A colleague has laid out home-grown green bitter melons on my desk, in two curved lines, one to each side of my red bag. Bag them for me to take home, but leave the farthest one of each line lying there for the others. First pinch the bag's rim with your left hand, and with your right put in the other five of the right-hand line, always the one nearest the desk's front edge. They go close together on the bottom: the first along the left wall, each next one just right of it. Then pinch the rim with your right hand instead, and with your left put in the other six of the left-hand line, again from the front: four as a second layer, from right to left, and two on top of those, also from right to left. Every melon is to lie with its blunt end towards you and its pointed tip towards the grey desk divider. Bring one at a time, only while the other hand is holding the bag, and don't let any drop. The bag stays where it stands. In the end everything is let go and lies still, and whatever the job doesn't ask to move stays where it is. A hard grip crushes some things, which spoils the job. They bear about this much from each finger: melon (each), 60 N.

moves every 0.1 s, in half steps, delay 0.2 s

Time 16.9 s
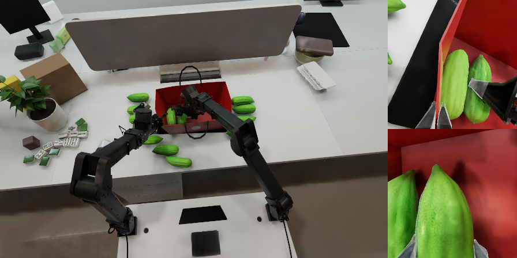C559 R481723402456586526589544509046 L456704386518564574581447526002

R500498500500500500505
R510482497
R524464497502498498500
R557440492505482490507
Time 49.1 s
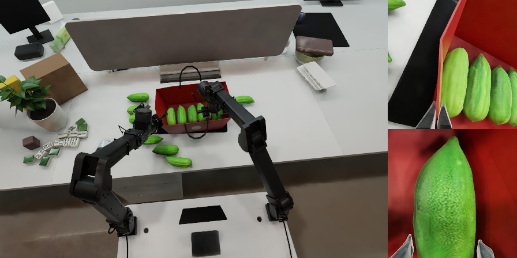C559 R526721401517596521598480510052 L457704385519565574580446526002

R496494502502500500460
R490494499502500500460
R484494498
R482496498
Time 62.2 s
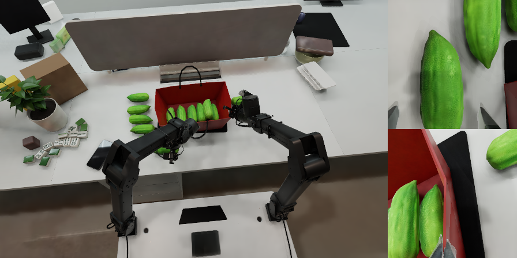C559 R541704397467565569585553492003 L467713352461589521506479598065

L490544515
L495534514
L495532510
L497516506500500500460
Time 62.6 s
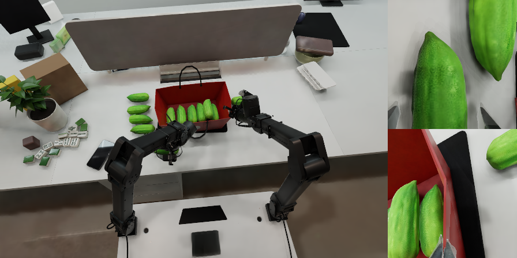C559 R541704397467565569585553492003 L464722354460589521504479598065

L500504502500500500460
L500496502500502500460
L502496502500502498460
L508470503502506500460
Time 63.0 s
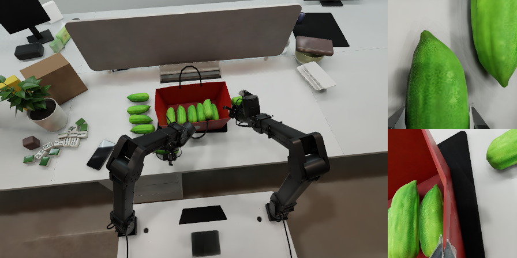C559 R541704397467565569585553492003 L464725354460589521504479598051

L515442506502512500460
L529404513502528502490
L534382522504540504490
L537376532503548506490
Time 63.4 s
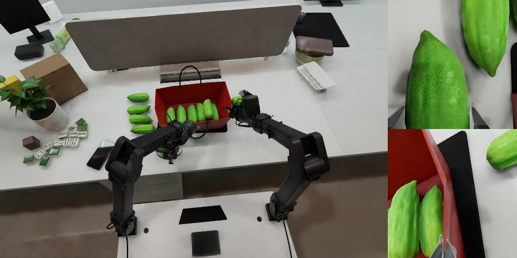C559 R541704397467565569585553492003 L466718355462589523508479597051

L536380540501552508490
L540400560501558506490
L542420579499564506490
L544456597498568504490
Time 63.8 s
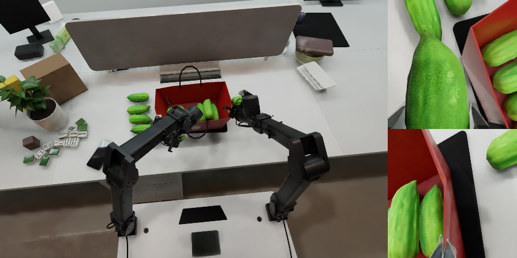C559 R541704397467565569585553492003 L475696362469588535536477590051

L545478605498568502490
L551502608498570500490
L559514607498572498490
L565536593500574498490
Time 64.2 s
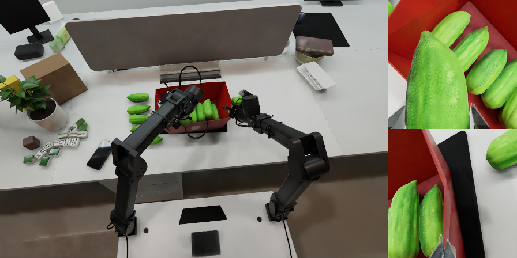C559 R541704397467565569585553492003 L482689381484589543569479569051

L566552579502574498490
L564556561504566498490
L559554548506556497490
L547540535506540497490
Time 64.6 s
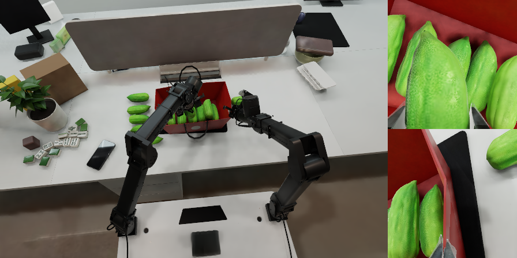C559 R541704397467565569585553492003 L492699397502590543592481535051

L537532532507528495490
L523518527507514495490
L518512522507508493490
L512500515507504495490
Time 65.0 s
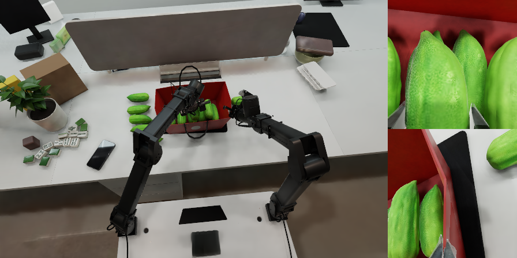C559 R541704397467565569585553492003 L498710402511591540597482514051

L511498511505504494490
L507498507
L507498507
L507498507
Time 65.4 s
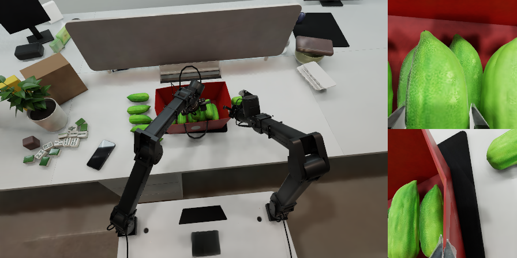C559 R541704397467565569585553492003 L499711403513590542597481512051

L508498505
L506498503
L504496504
L502496502
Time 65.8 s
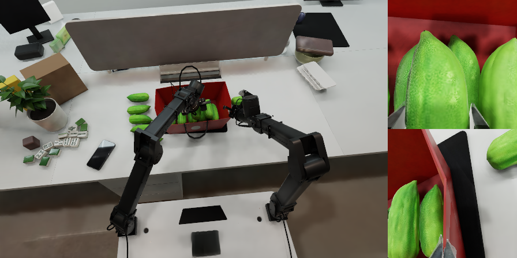C559 R541704397467565569585553492003 L500711404514589542597479511051

L500496502
L500496502
hold
hold
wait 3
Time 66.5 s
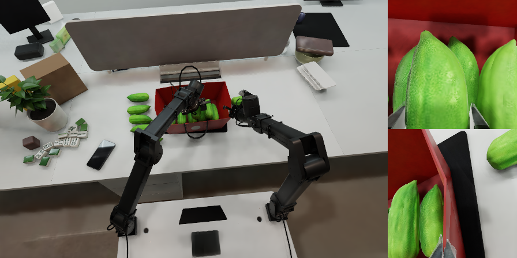C559 R541704397467565569585553492003 L500711404515589543597479511051

L500498498500500500514
L500498498500500500505
L495480491
L488462485500504502500
L461446468495522508507
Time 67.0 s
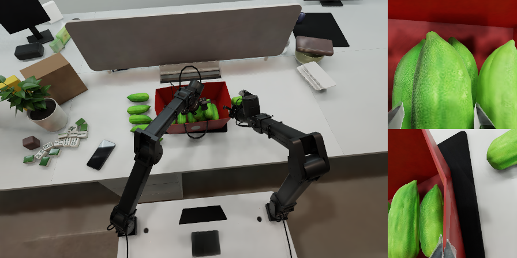C559 R541704397467565569585553492003 L500711404515589543597478511058

L437442453493540511507
L417450445490558515500
L405458444492568519500
L406468438494576521500
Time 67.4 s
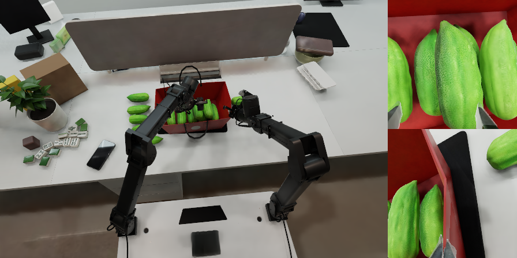C559 R541704397467565569585553492003 L493701398518591538598483494062

L406472436494578523500
L410478434497578524500
L407486432499576524500
L408504434503576524500
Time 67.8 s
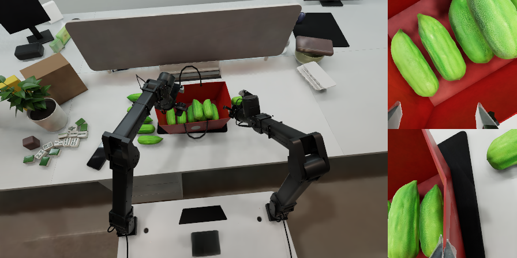C559 R541704397466565569585553492003 L473694388519595526588495453062

L412516436507578525500
L421540445512578523500
L429554452516576522500
L440568460518574520500
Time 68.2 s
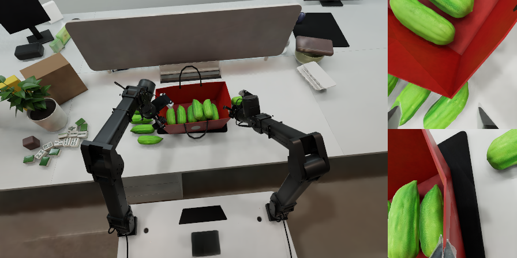C559 R541704397466565569585553492003 L455695376515597520557508419062

L449574467518572516500
L462564476517560512500
L476554481515550508500
L491528491510530503500
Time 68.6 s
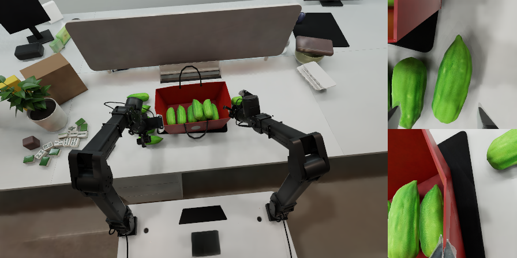C559 R541704397466565569585553492003 L443708367512597523515521403062

L500510498504514498500
L504500498
L507502495
L507502493
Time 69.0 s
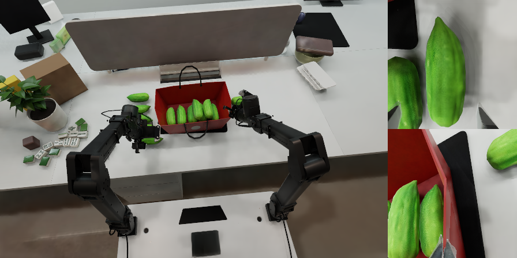C559 R541704397466565569585553492003 L440713366513596526498527404062

L505504492
L503502494
hold
hold
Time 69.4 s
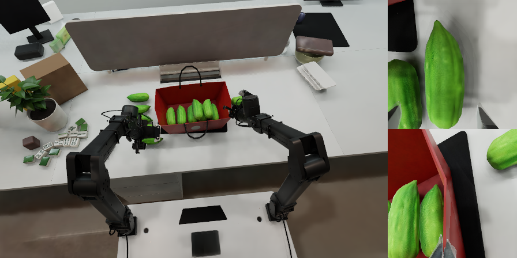C559 R541704397466565569585553492003 L440713365514596526498527404062

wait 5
L501522506
L501544510498500496500
L500552516
L502546516
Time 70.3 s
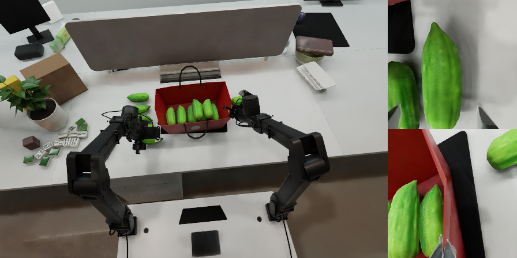C559 R541704397466565569585553492003 L441715365515596525498526403062

L502536516
L503532514
L503518508502502498460
L502506504502502498460
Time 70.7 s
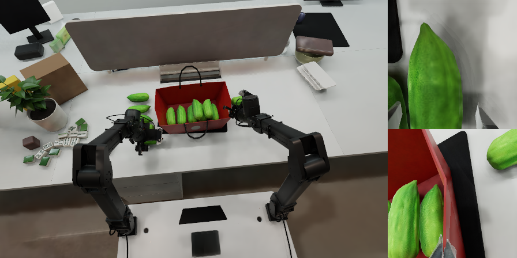C559 R541704397466565569585553492003 L441723367516596524498525403062

L502500502500500500460
L500500502500500500460
L499472494496496498460
L500444484494492495460
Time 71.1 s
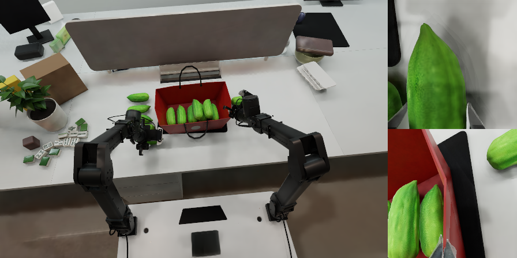C559 R541704397466565569585553492003 L441725368517595525498526403045

L505404474489480491490
L509384469482468484490
L520384478476456481490
L529394489474448479490
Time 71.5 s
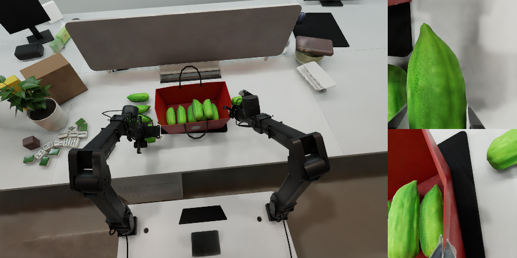C559 R541704397466565569585553492003 L442712365518596522506521402045

L542416522472438479490
L555438546470434479490
L566464565472430481490
L569476572474428483490
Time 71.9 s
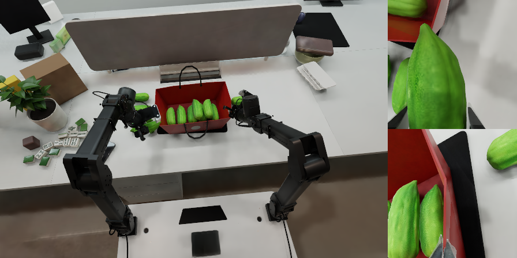C559 R541704397466565569585553492003 L447692368524596516540505408045

L572494578478428482490
L572504576480428482490
L571522572482426482490
L571536568484426480490
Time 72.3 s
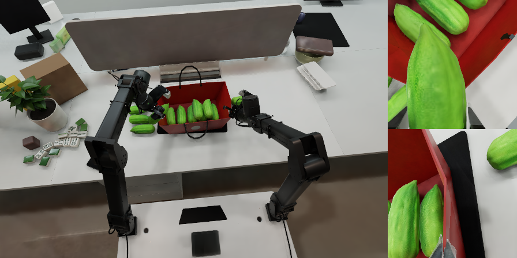C559 R541704397466565569585553492003 L460688383528595514574488434045

L574552558486426480490
L577560554490426483490
L572558546494436485490
L562558539493444487490
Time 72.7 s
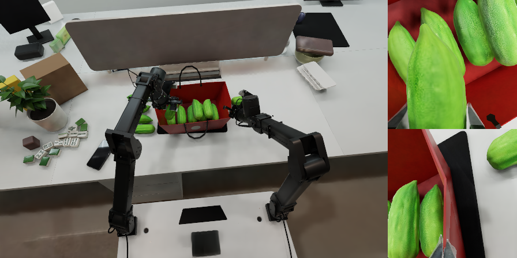C559 R541704397466565569585553492003 L474697394531594517593474475045

L543550533497458492490
L529544527500472496490
L520532522502484498490
L512526517504492498490
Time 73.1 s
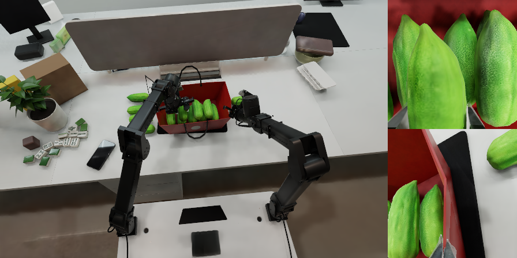C559 R541704397466565569585553492003 L485708399531593521594467506045

L505514513
L501504510
L495500508
L495500508
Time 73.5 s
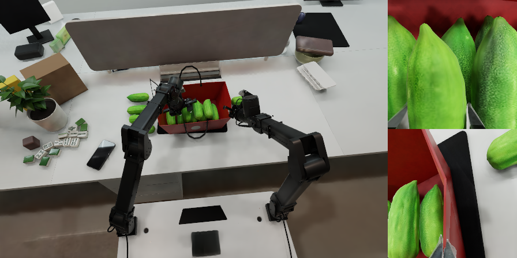C559 R541704397466565569585553492003 L488713400533592522593465509045

L495498508
L495498508
L495498508
L495498506
L498500504
hold
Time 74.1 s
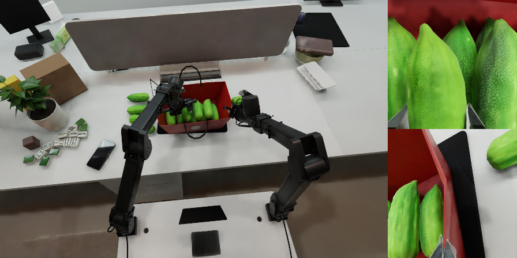C559 R541704397466565569585553492003 L488713401532592523593465510045

hold
hold
hold
L500500500500500502514
L500498500500500500505
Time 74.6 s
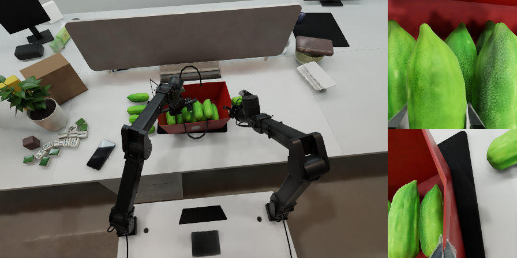C559 R541704397466565569585553492003 L488713401531592524593466510045

L490480495498498500500
L487464489498496500500
L462444478498478502507
L438430473500458504507
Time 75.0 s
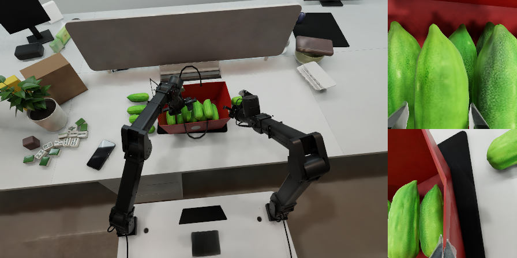C559 R541704397466565569585553492003 L487712401531592524594466510051

L418430473499438506500
L412438475497428506500
L409450470495424506500
L405456464493422505500
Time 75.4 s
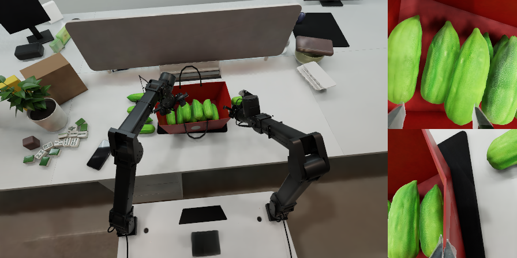C559 R541704397466565569585553492003 L475699396519593531588470535056

L400478459496420504500
L396500459496420504500
L401530463498420504500
L407548468500420504500
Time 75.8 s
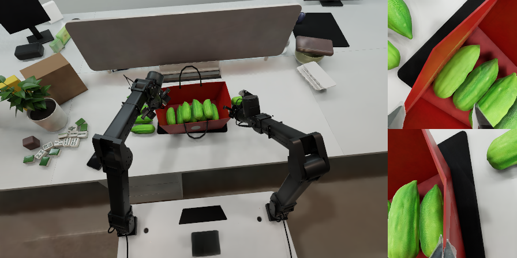C559 R541704397466565569585553492003 L457692390500594534562474574056

L427570472498426502500
L442582480498430502500
L461576486498442502500
L471570489496452502500
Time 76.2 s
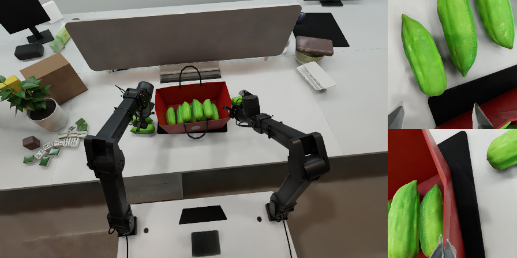C559 R541704397466565569585553492003 L439703383482595526521477595056

L485542492498472502500
L494518495498488502500
L498504498
L498504496
